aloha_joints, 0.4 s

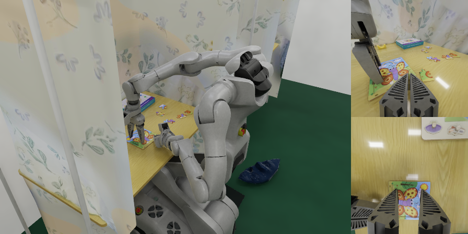R joints -2 12 -105 -49 28 -58 61, 516 91 26, 0 0 -100, 100 -1 0, 77. L joints 112 28 22 -134 -14 36 5, 439 9 20, 75 -44 -49, -51 -86 0, 4. Camera -419 1022 1061, 48 -67 -56, -81 -58 0
[1.963, 0.486, 0.384, -2.345, -0.252, 0.636, 0.094, 0.03, -0.028, 0.203, -1.830, -0.861, 0.490, -1.015, 1.066, 0.64]

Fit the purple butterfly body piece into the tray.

[1.963, 0.486, 0.384, -2.345, -0.252, 0.636, 0.094, 0.04, 0.000, 0.169, -1.860, -0.918, 0.489, -0.986, 1.043, 0.66]
